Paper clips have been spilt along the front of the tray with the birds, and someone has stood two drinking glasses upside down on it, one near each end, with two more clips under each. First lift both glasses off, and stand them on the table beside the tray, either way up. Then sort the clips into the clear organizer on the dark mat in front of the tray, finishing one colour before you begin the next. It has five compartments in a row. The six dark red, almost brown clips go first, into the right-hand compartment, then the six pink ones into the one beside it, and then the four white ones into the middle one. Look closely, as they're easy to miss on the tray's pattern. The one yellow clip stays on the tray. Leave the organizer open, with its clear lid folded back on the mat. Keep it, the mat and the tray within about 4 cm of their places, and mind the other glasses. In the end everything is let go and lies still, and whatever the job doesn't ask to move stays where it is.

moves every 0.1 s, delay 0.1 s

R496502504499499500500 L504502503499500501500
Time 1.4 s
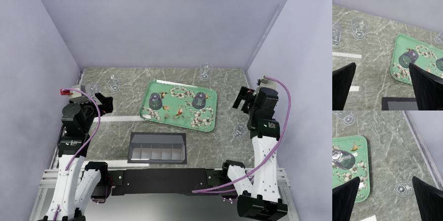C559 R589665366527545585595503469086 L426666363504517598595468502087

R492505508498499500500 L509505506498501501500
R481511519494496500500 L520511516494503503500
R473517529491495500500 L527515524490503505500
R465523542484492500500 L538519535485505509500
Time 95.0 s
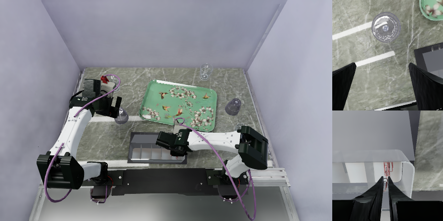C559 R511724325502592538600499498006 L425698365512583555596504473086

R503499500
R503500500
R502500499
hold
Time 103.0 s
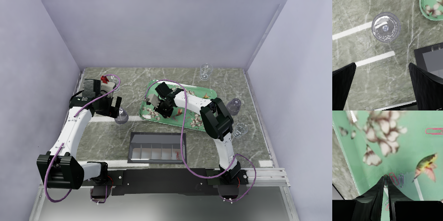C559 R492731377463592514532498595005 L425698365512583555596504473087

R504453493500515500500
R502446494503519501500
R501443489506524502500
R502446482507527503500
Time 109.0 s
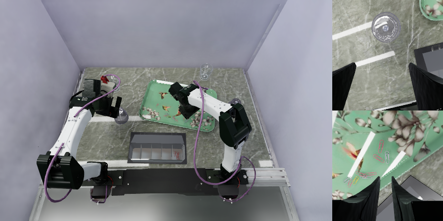C559 R529717375530592523556503417018 L425698365512583555596504473087

R519527518496516496500
R514531507495510496500
R509531501496506496500
R505526499497503497500
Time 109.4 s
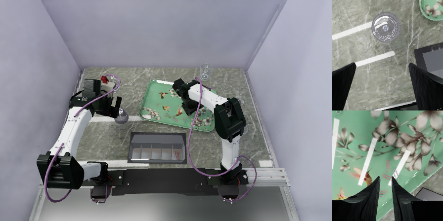C559 R534723382535592517542501409018 L425698365512583555596504473087

R505523498497501497500
R507521495496501496500
R509521492495501496500
R509520491494501495500
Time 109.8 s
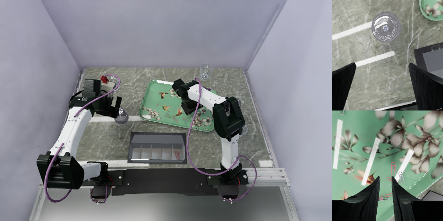C559 R533724384534592518540504409018 L425698365512583555596504473087

R510518490494500495500
R509517491494500495500
R509517491494500496500
R509515491495500496500
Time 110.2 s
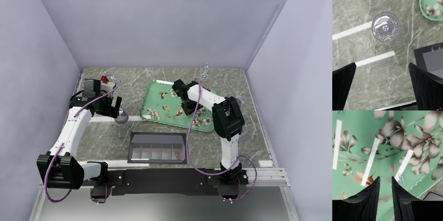C559 R533726383534592517540502408018 L425698365512583555596504473087

R507511493496500497500
R503503497
hold
hold
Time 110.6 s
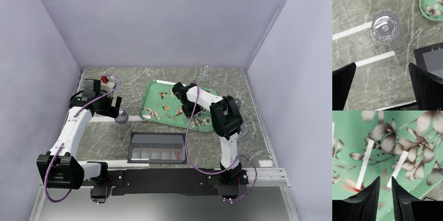C559 R535730381537592513540497408018 L425698365512583555596504473087

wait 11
R499499501
R499499501
hold
hold
R499501501
R499503501501501500500
R499505501
R500507501
R500509501
R500510501
R500510501
R501510500
R502510499
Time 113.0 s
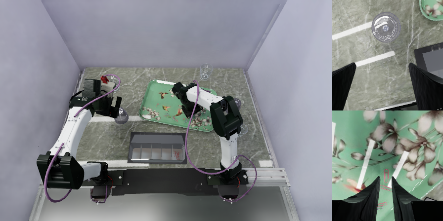C559 R535729382537592514540498408018 L425698365512583555596504473087

R502510499
R502510498
R502509498
R501507498
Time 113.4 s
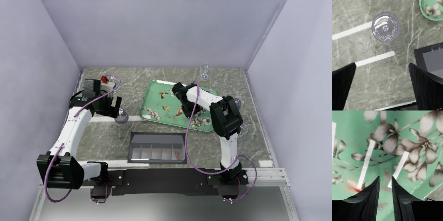C559 R535731382537592514540498408018 L425698365512583555596504473087

R500504499
hold
hold
R501502500500501500488
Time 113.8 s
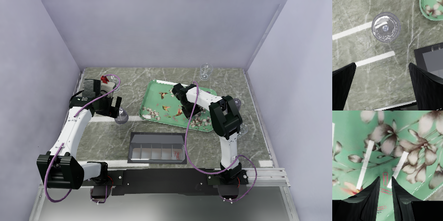C559 R535731381537592514540498408018 L425698365512583555596504473087

R501502500500501500488
R500502500500501500492
hold
hold
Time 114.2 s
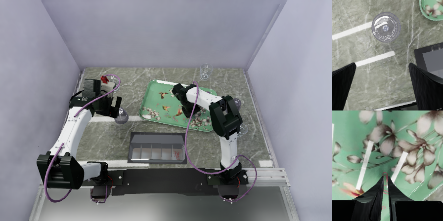C559 R535731381538592513540497408005 L425698365512583555596504473087

hold
R500502500500501500506
hold
hold
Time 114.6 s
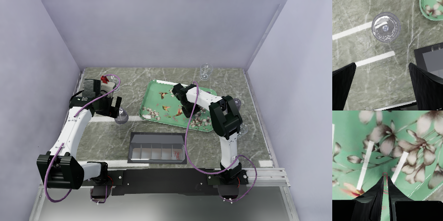C559 R535731381538592513539497408005 L425698365512583555596504473087

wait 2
R500495500
R500489500
R499475500499497500500
R498462500500493501500
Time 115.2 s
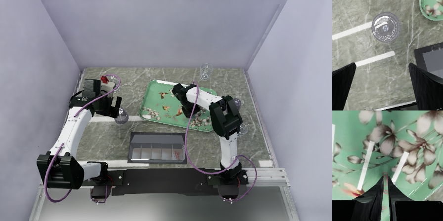C559 R535731381538592513538498408005 L425698365512583555596504473087

R495454496500489501500
R492450491500486501500
R487449482500481501500
R479449476501478502500
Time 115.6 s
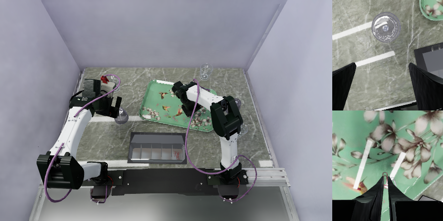C559 R535727381538591514544496410005 L425698365512583555596504473087

R469453465502470502500
R464459456501464501500
R461465446500457500500
R459468444500453501500
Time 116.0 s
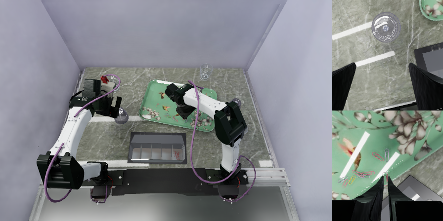C559 R524718371532592524566496425005 L425698365512583555596504473087

R458469445501452501500
R457469446502452503500
R460471447502457503500
R465474446501461503500
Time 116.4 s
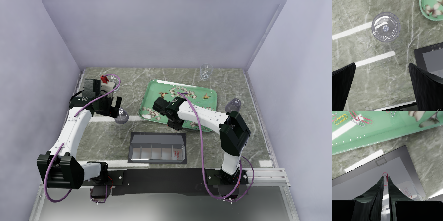C559 R510713353520592534592494462005 L425698365512583555596504473087

R472477448500469503500
R478479449500475504500
R484485454500483504500
R488489458500490504500
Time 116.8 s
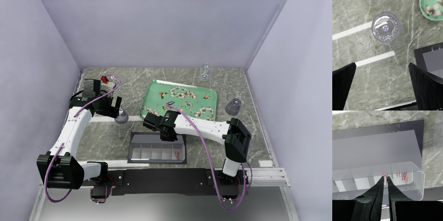C559 R501711337509591539599493491005 L425698365512583555596504473087

R492498468499495504500
R495506476500499504500
R497516486500500504500
R496523492500500505500
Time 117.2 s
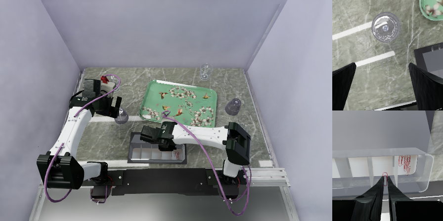C559 R499715327508592539600492498005 L425698365512583555596504473087

R493522497501499506500
R490519499501499506500
R488511499501499506500
R488506499501499506500
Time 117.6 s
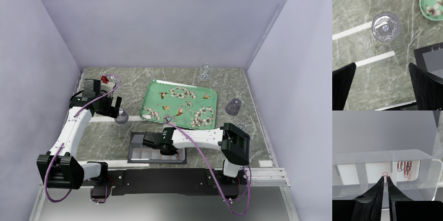C559 R501724326508592539600492497005 L425698365512583555596504473087

R490500499500498505500
R492496498500498504500
R493493498500498503500
R495493497500498503500
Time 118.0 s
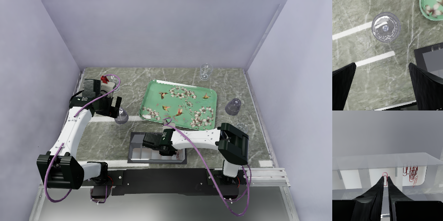C559 R499726326506592539600495496005 L425698365512583555596504473087

R496493497500498502500
R496493497500498502500
R496493497
R496493498
R497493499
R497494499
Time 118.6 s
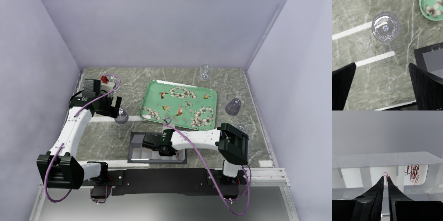C559 R499726326506592540600495497005 L425698365512583555596504473087

R497494500
R497494500
R497494500
R497495500
R499498500
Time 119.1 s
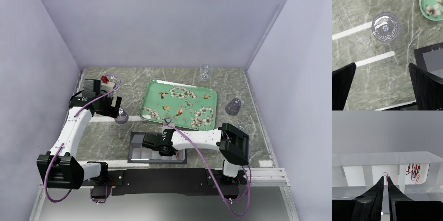C559 R498725326504592540600497497005 L425698365512583555596504473087

hold
hold
R501502499
R501501499
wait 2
R501501500500500500514
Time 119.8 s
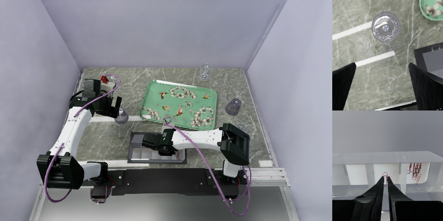C559 R497724326503592540600498498005 L425698365512583555596504473087

R501500500500500500512
R501495500500500500510
R501489500
R501476500
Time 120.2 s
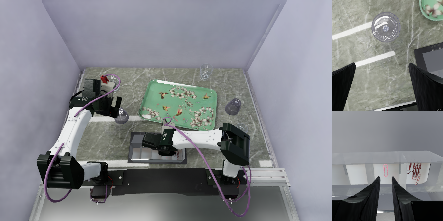C559 R498724326503592540600497498018 L425698365512583555596504473087

R500463501
R503460507
R509464512
R520480525
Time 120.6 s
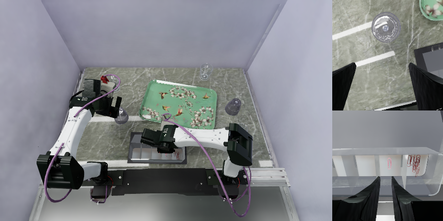C559 R496714326500591540600501499018 L425698365512583555596504473087

R526492536499501496500
R532505554499500497500
R535513563499499497500
R536519569499497498500
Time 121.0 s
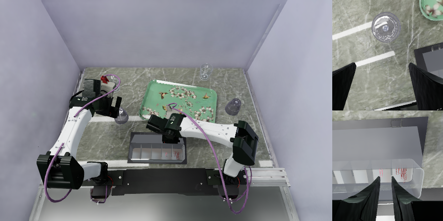C559 R503710338504592540600498495018 L425698365512583555596504473087

R533521571500495500500
R526521567501493501500
R523524563500493500500
R518526556500493499500
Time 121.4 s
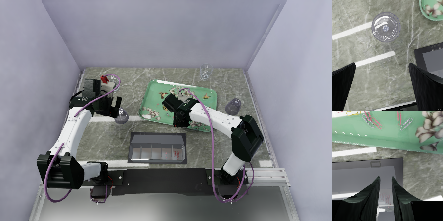C559 R516713360505592539600498493018 L425698365512583555596504473087

R516526552499493500500
R510523546501494501500
R506521543502495503500
R500522532503496503500
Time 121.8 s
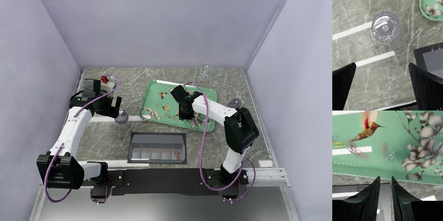C559 R523721372506593537600495497018 L425698365512583555596504473087

R497524523503497502500
R495521515503498502500
R496520510
R498518506
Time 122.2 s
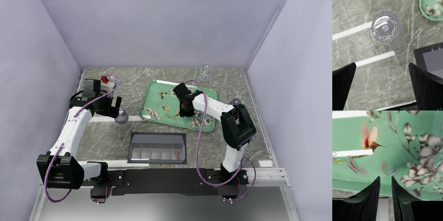C559 R524724378503592539600497499018 L425698365512583555596504473087

R499516504
R500515503
R500514503
R501514502
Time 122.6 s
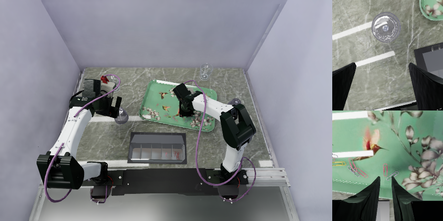C559 R523725379502592540600498499018 L425698365512583555596504473087

R501514502
R501513501
R501508501
R500502502
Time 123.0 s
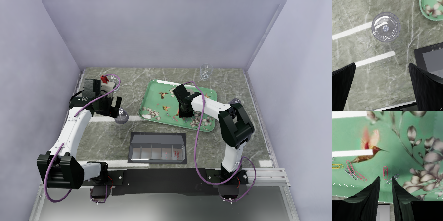C559 R523728379503592539600497499018 L425698365512583555596504473087

R499499502
hold
hold
hold
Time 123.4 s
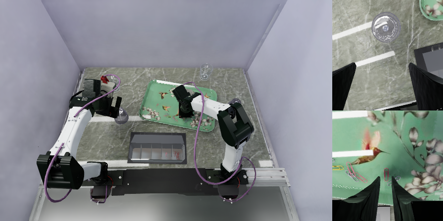C559 R523729379502592539600498500018 L425698365512583555596504473087

hold
R501502499
R501504499499499500500
R501507499
R501510499
R501510500
R501510500
R501506501
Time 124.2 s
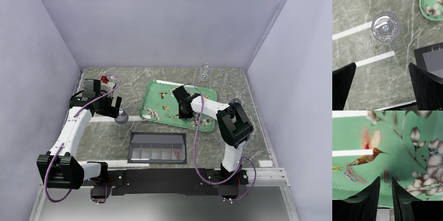C559 R522731379502592539600498501018 L425698365512583555596504473087

R501504500
R501502500
R501502500
R501502499
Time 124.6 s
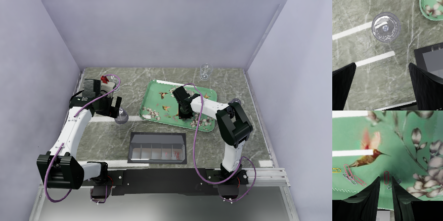C559 R522731379501592539600498501018 L425698365512583555596504473087

R501502500
R501502500
R501502500
R501502499
R501502499
R501502499
R501502500
R501502500
R501502499
R501502499500500500488
R501502499500500500488
R501502499500501500492
R499502498
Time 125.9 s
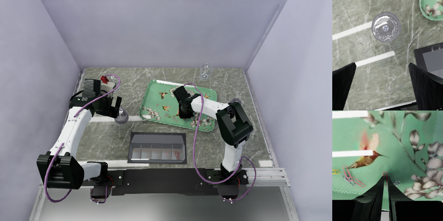C559 R523731380502592539600498500005 L425698365512583555596504473087

R499502497
R499502498
R499502498499500500506
R499502498
R499502497
R499502498
R499502498
R499502498
R499502497
R499502497
R499495497
R499488498
R498473496
R498458495
R493449489
R487443485502501502500
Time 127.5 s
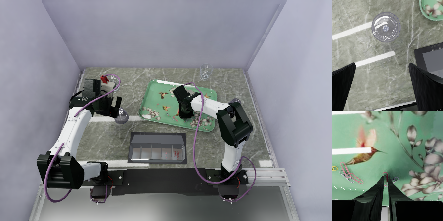C559 R524729379504593536600496501005 L425698365512583555596504473087

R480446469503501502500
R472451455503501502500
R463456438503502501500
R460459428503504501500
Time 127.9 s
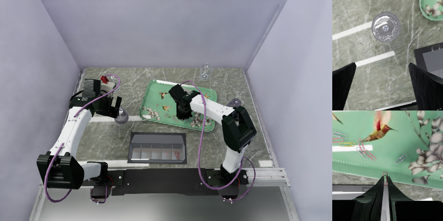C559 R517719370501593536600497503005 L425698365512583555596504473087

R464462424503506500500
R468464425504507500500
R478466434504509500500
R483467440505510501500
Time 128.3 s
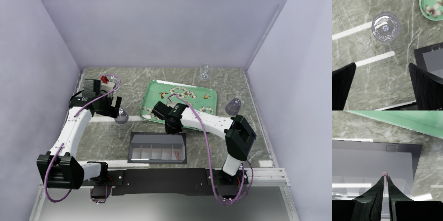C559 R503714345501594535600496507005 L425698365512583555596504473087

R490473450505509501500
R494478457506509502500
R497488469506508502500
R499496478506507502500
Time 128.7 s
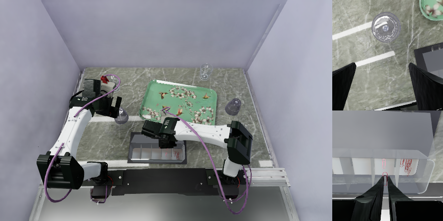C559 R497712328503594535600496504005 L425698365512583555596504473087

R502509489505506502500
R505522496505504501500
R503524500505503501500
R498522503505502503500
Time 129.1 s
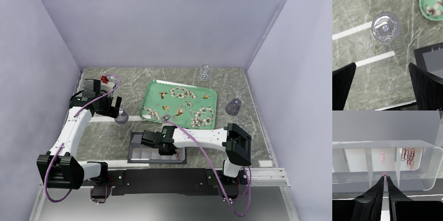C559 R499719323506594535600494500005 L425698365512583555596504473087

R494513504505501504500
R494508504505501503500
R495501503505501502500
R496496503505501501500
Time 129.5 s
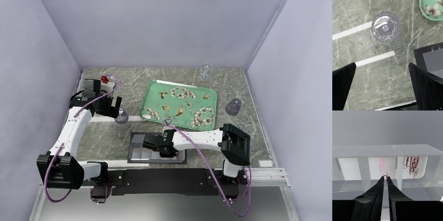C559 R499725323504593535600496499005 L425698365512583555596504473087

R499495502504501500500
R501495502504501500500
R501494502504501500500
R501494502504501499500
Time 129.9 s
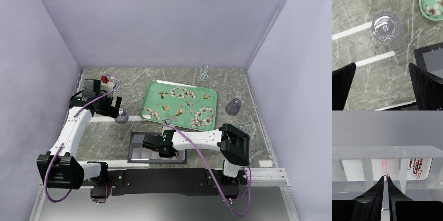C559 R498726323503593536600498498005 L425698365512583555596504473087

R501494501504500499500
R501495500
R500495501
R501495501
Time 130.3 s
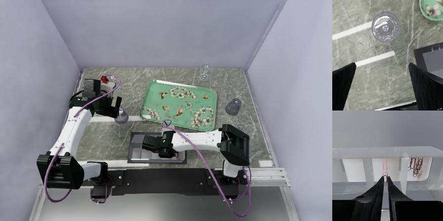C559 R498725323503592539600497498005 L425698365512583555596504473087

R500496501
R499496501
R498496501
R498496501
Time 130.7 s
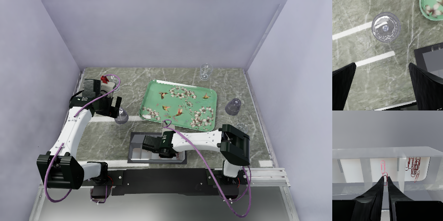C559 R498725323504592539600496498005 L425698365512583555596504473087

R498497500
R498497500
R499498500
R499498500
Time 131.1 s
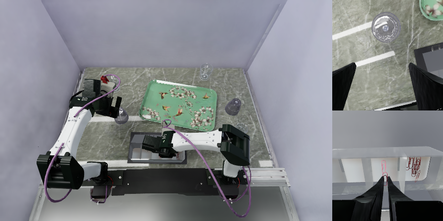C559 R498725323504592540600497498005 L425698365512583555596504473087

hold
hold
hold
hold
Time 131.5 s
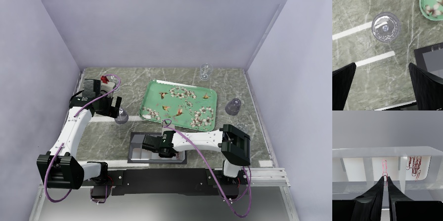C559 R498724323503592540600497498005 L425698365512583555596504473087

hold
hold
R500500500499500500514
R500500500499500500514
R500495500499500500512
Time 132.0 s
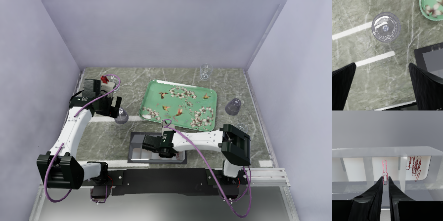C559 R498724323503592540600497498013 L425698365512583555596504473087

R500490500
R499476500
R499465500
R500462505
